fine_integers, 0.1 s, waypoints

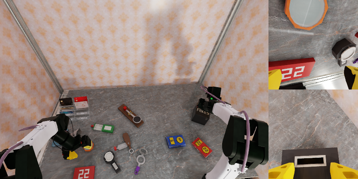R 440 -471 108, 56 -34 -76, -51 -86 1, 45. L 216 270 82, -14 -42 -90, 34 -87 35, 78. Camera -49 8 800, 69 -3 -72, -6 -100 -1
44024,-47078,10789,26836,-7325,9865,4470,21566,27042,8206,26884,4299,-2921,7784

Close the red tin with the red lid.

44012,-47074,12365,26715,-7271,10208,4427,19475,26669,8220,27598,-1444,-1578,7816
